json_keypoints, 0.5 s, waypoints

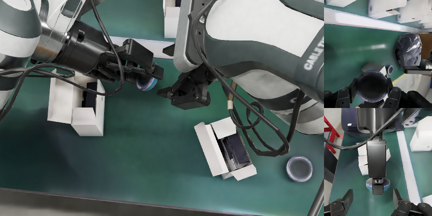R 365 -4 232, 0 62 -78, 100 -3 -3, 72. L 372 27 188, -3 -76 -65, 0 -65 76, 54. Camera 122 -24 852, 28 3 -96, 11 -99 0
{"right": {"points": [365.0, -79.3, 325.7, 318.7, -3.2, 233.1, 410.6, -5.8, 230.6]}, "left": {"points": [375.0, 118.7, 265.5, 371.8, 3.5, 215.7, 371.8, 51.2, 159.7]}}

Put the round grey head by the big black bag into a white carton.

{"right": {"points": [371.5, -77.3, 323.0, 328.4, -2.1, 228.0, 420.2, -5.4, 228.2]}, "left": {"points": [377.7, 115.8, 266.7, 374.2, 11.0, 206.0, 374.9, 31.6, 179.6]}}
